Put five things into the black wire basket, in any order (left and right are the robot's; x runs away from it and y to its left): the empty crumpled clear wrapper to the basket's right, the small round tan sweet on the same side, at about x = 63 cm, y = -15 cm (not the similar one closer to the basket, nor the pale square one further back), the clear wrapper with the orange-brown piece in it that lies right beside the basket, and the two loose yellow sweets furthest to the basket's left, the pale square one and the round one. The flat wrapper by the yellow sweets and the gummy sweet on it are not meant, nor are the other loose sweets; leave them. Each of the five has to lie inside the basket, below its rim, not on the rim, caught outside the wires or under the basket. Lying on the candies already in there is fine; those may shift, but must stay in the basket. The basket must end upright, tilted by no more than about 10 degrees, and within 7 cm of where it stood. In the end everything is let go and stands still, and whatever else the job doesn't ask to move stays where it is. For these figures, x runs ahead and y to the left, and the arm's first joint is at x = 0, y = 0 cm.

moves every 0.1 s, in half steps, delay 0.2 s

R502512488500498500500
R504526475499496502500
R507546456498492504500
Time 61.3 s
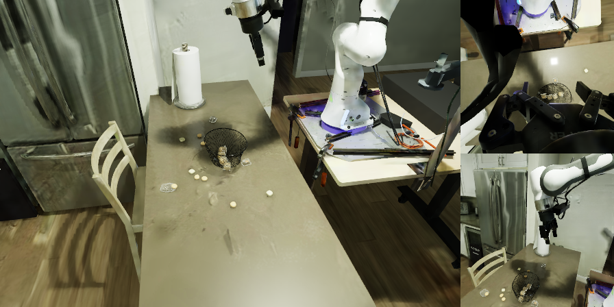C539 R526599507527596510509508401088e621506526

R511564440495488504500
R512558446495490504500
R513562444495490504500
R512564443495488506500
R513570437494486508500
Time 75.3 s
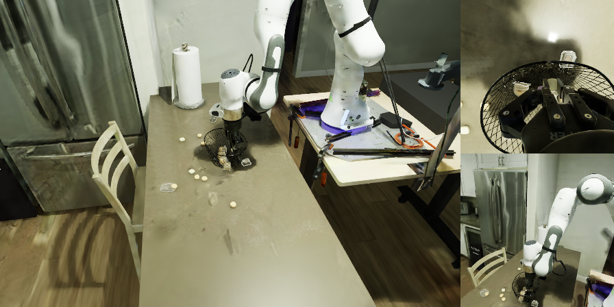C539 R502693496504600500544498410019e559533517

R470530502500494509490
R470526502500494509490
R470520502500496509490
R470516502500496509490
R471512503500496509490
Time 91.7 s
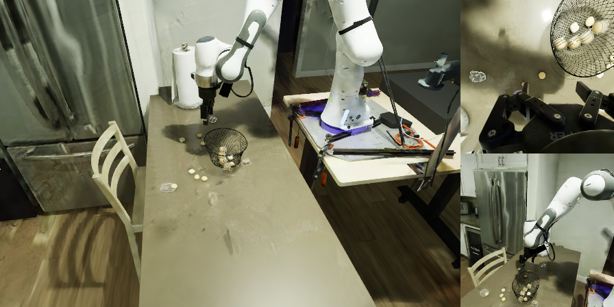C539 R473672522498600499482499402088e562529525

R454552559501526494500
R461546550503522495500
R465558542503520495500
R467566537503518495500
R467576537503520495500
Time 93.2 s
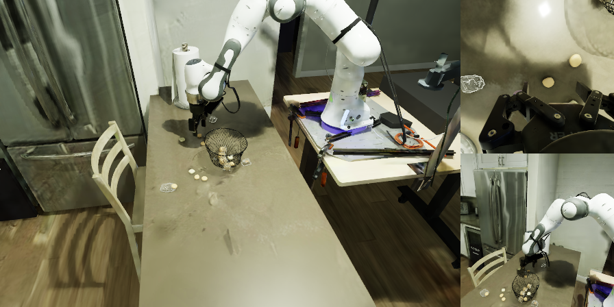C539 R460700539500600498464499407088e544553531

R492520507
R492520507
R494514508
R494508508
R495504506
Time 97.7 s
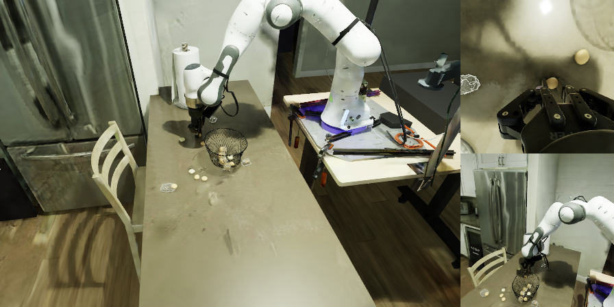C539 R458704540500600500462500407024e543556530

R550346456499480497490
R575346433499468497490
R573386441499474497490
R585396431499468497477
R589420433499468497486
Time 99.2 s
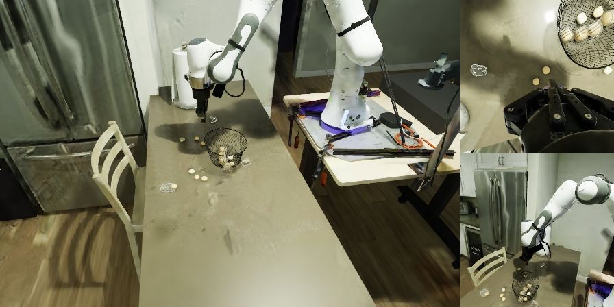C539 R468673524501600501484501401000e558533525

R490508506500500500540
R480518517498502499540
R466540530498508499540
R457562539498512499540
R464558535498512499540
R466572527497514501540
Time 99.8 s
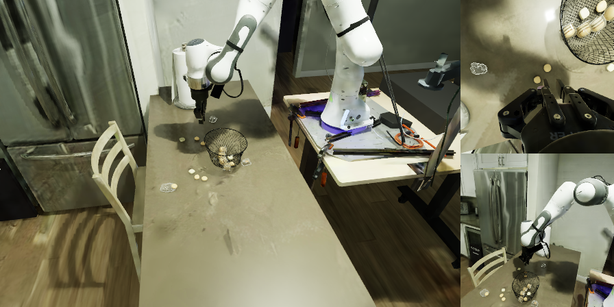C539 R465675526500600501483501401025e556535526

R465580520497518501540
R463584519496520503540
R466566514496516503531
R470564509497514505522
R474556507497512505513
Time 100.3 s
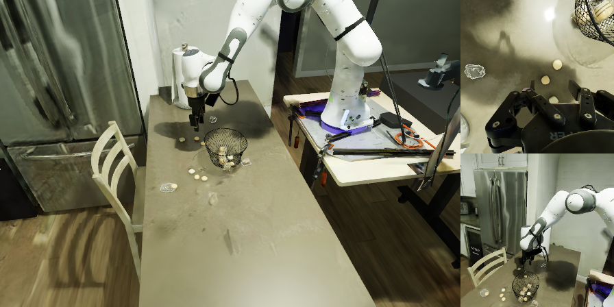C539 R461688532503600501476502403070e549545527

R479552505497512505500
R482548504497510505500
R483540502497510505500
R485532503497508505500
R486526502498506504500
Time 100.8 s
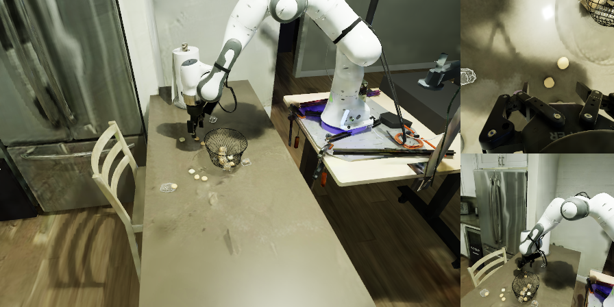C539 R459698533503600500471501404088e544553528

R488524501500506504500
R489522499500506504500
R491524500500506504500
R491522500499504506500
R489516499499504506500
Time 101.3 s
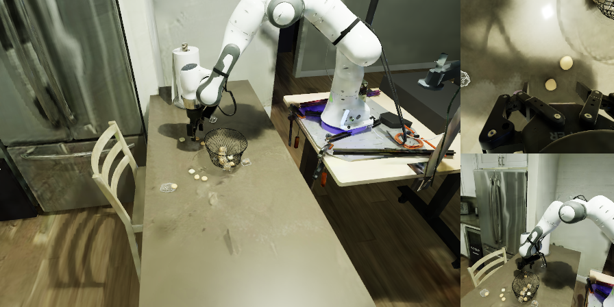C539 R459702534503600500470501405088e542557528

R491510500498504504500
R491506500498504504500
R492502498498504504500
R494502499
R496502500
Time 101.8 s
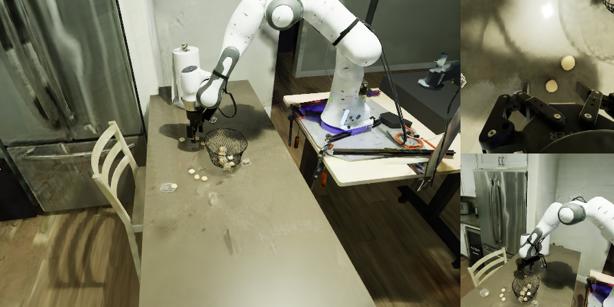C539 R458704534502600500470501405088e542558528

R496502500
R496502498
R496502498
R496502500
R496502500
R496502500
R496502500
R496504500
R497502501
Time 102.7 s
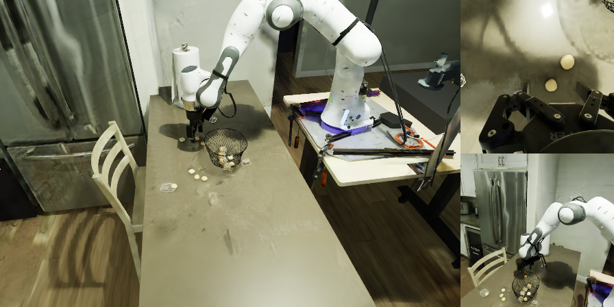C539 R458704533502600500469500405088e542558528

R497502501
hold
hold
hold
R500502500499502502460
R500502500499500502460
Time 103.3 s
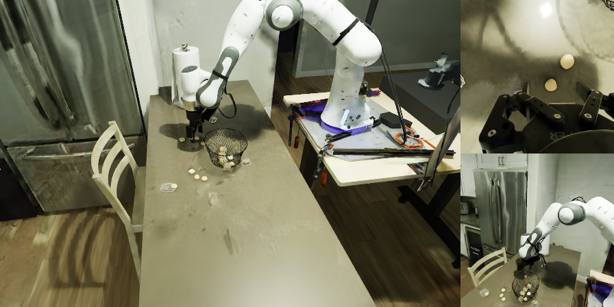C539 R457705533501600499469500405088e542559528

R500502500500500500460
R502502501500500500460
R501502498500500500460
R500500500500500500460
R500500500500500500460
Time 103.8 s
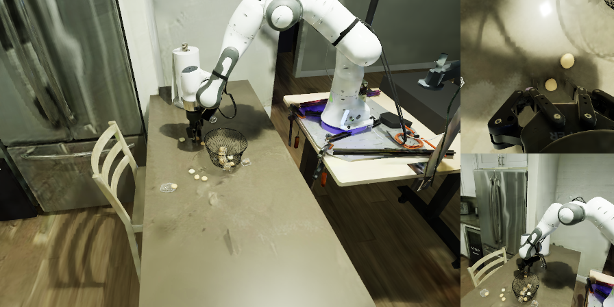C539 R457705534501600499468500405052e541559528

R500500500500500500463
R503502499500500500472
R504502497500500500477
R504502497500500500477
R504502497500500500477
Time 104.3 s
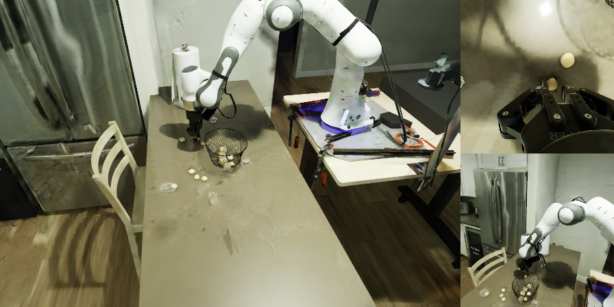C539 R457705534501600499468500405023e542558528

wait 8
R504484497
R504466497
R508434493
R512402490
R527366478500490500490
R545344469501482498490
R572338452501472494490
R571376463501476494490
R584384456502472492490
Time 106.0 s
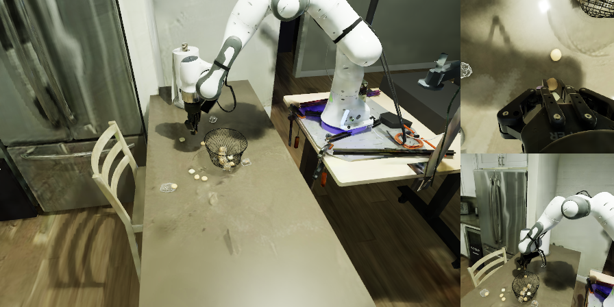C539 R456691530497600499471498404023e546549527

R589408454501470494490
R594420449503466495490
R595426443503466495490
R574440462505474496490
R572456461504474497490
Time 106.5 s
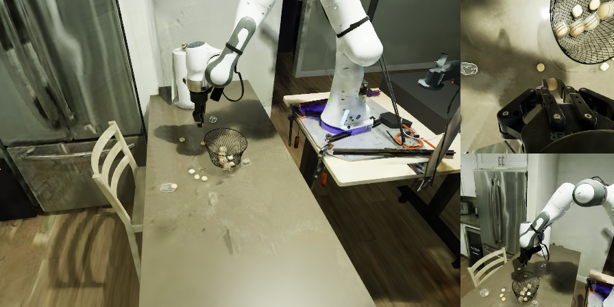C539 R466675520499600498486498401023e556534524

R574468457504472497490
R580478449503470499490
R562478462502476501490
R560494463502476501490
R557506464504474502490
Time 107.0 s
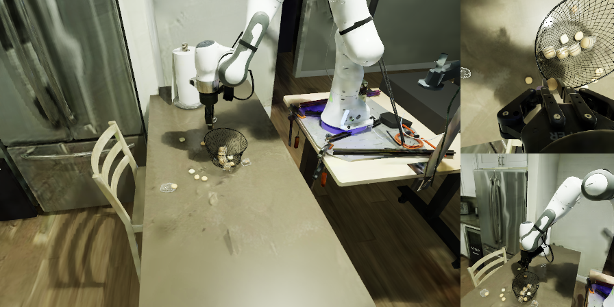C539 R478672509501600499499499400023e563528521

R561520460504472502490
R548514468504478502490
R539528473502480501490
R530542477501480503490
R527558478501480503490
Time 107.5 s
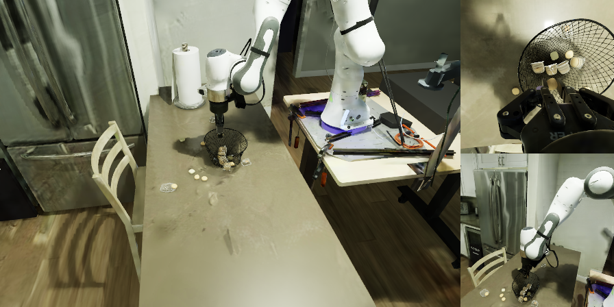C539 R488677501501600499511499401023e564527519

R520550483502484501490
R513552489502488501490
R504546493502490501490
R497542496502492501490
R496536498502494501490
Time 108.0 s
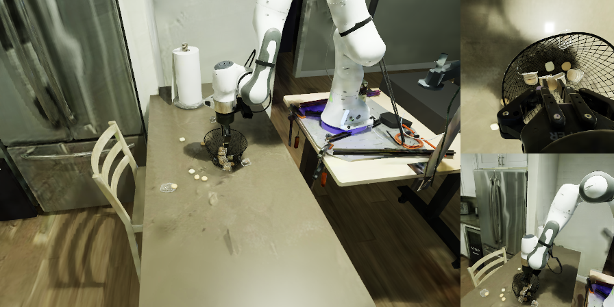C539 R493687497501600499517499401023e561531516

R491530500504494502490
R487522500504494502490
R484518501504496502490
R483516502
R482516504
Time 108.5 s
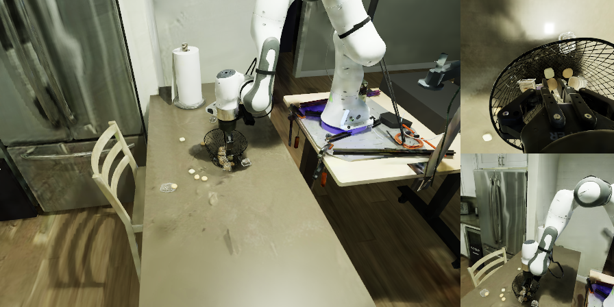C539 R495694496501600498518498402023e557535515

R484516505
R484514505
R485508503
R485502503
R485498503
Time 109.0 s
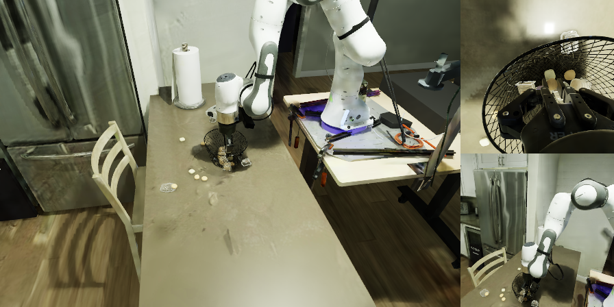C539 R495698496501600498518498402023e555537515

R484496505
R484496505
R487496504
R489498503
R492498503
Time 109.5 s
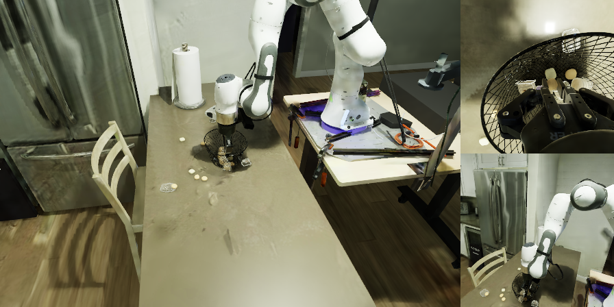C539 R494698496500600499519499402023e554538514

R492498503
R494498503
R494498503
R494498503
R494498503
R494498503
R494498503
R495498502
hold
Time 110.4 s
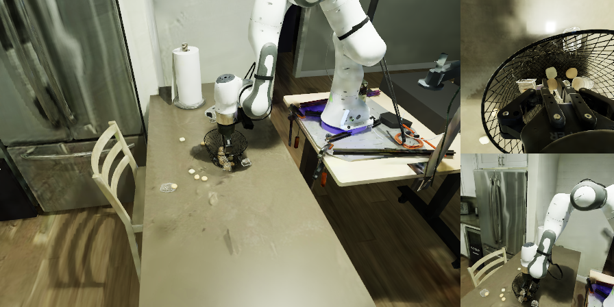C539 R494698496500600499519499402023e554538514

hold
hold
hold
hold
hold
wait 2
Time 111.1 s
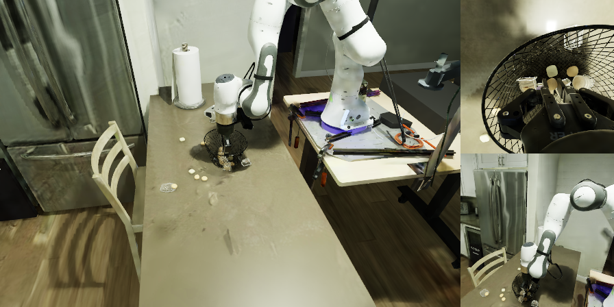C539 R493698496500600500520500402023e554538514

hold
hold
hold
R502488501500500500540
R502476501500500500540
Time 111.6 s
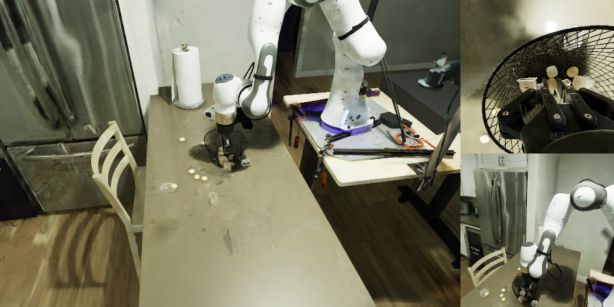C539 R493698496500600500520500402023e554538514

R507452499500500500540
R513426500500500500540
R535396498497498505540
R556376495497498510538
R596372493495496513529
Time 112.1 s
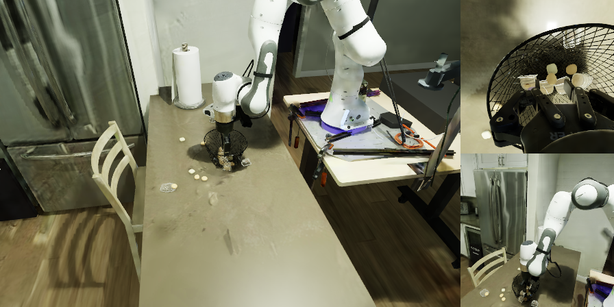C539 R492694496500600500520500402054e557535514

R622374491495496518520
R605406493494498515511
R607436494493498517500
R604460495494498520500
R605474493494496520500
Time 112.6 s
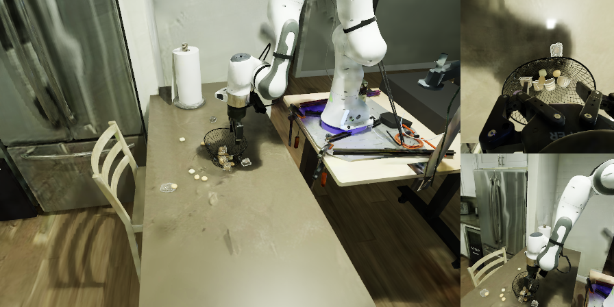C539 R504677495494600499521500402088e572521515

R594506492494496520500
R582530490493498519500
R565548491493498519500
R539570491493498517500
R514586494496498516500
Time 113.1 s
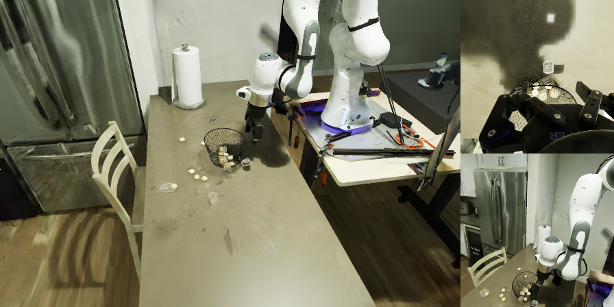C539 R519677493484599497523500403088e578518512

R495592497496500516500
R487572503498500512500
R478564504498500508500
R471554503498502508500
R468544501498502508500
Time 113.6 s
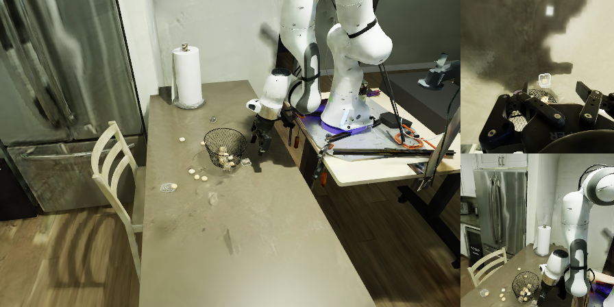C539 R524691491478597494525500403088e568529500

R470540500499502506500
R477532501497502505500
R479526501497502505500
R482522500497502505500
R485520499497502505500
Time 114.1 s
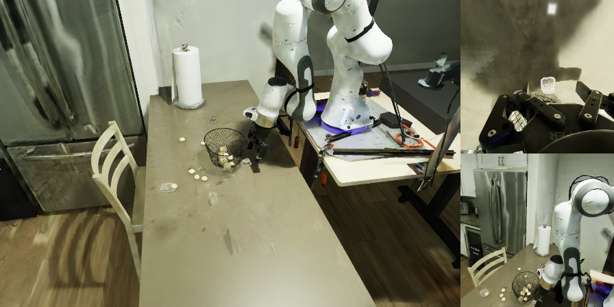C539 R521699491478597495525501403088e562537496

R485518499495502504500
R485518499495502504500
R488514498495502504500
R490508497495502504500
R493504496495502504500
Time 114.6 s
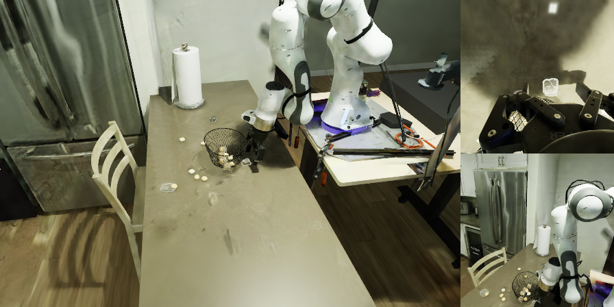C539 R519702491477597495526501403088e559541495

R496500495495502506500
R496498495495502506500
R497498496495502504500
R498498499495502504500
R496498498495502504500
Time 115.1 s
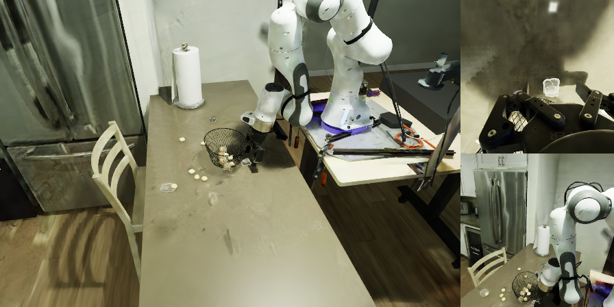C539 R518703491477597495526501403088e558543495

R496498498495502504500
R496498498495502504500
R497496496495502504500
R497496496495502504500
hold
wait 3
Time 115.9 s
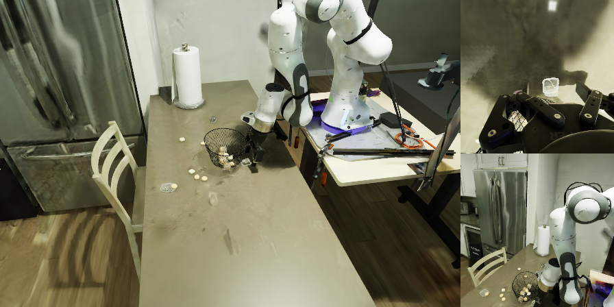C539 R518703491476597494525501403088e558543495

R503498504
R503498504
R503498504
R504498502
hold
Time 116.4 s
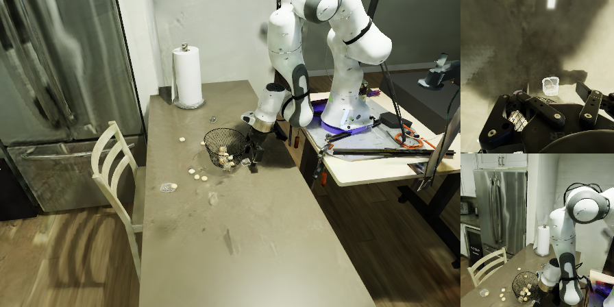C539 R518703491475597493524500403088e557543496

hold
R502500501500500500460
R502500501500500500460
R502500501500500500460
R502500501500500500460
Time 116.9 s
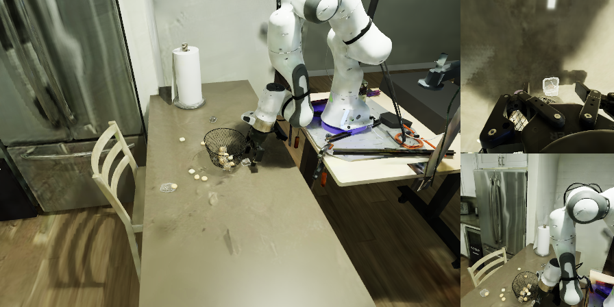C539 R518703491475597493524500403081e557543496

R502500501501500498460
R500500500501500498460
R500500500500500500460
R500500500500500500463
R500500500500500500472
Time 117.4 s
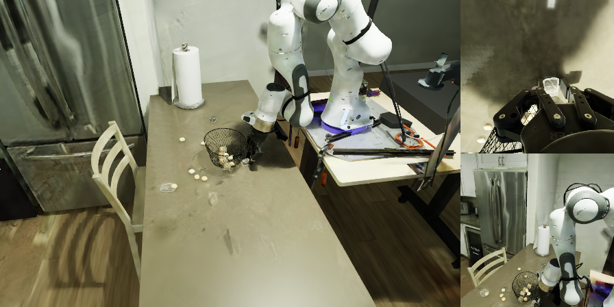C539 R518703491475597493524500403032e557543496

R500500500501500498477
R500500500501500498477
R509486500501500498477
R518472500
R533444501
R545416501
R552380500502496496490
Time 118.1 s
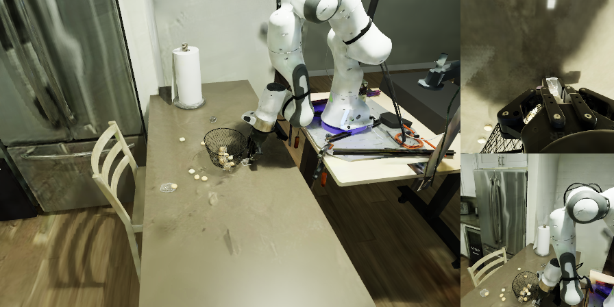C539 R519703491475597493524499403023e558542496

R555354502504492493490
R546334508507490486490
R533322515507490483490
R523358512505492487490
R492366520505490487490
